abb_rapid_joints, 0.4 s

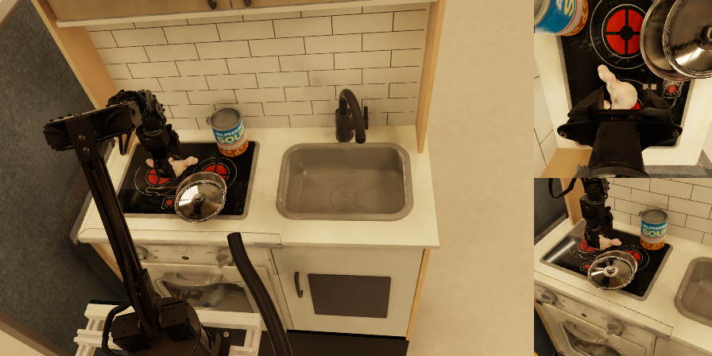R joints 18 37 -1 4 53 -76, 365 122 40, 2 0 -100, -100 -3 -2, 50. Camera -191 -258 715, 60 21 -77, 14 -98 -15
MoveAbsJ [17.9,36.8,-1.0,4.1,53.3,-75.9], vmax, fine, tool0;
g_MoveTo 49.6;

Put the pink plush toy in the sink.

MoveAbsJ [18.0,39.6,-0.6,4.2,50.5,-76.0], vmax, fine, tool0;
g_MoveTo 44.9;
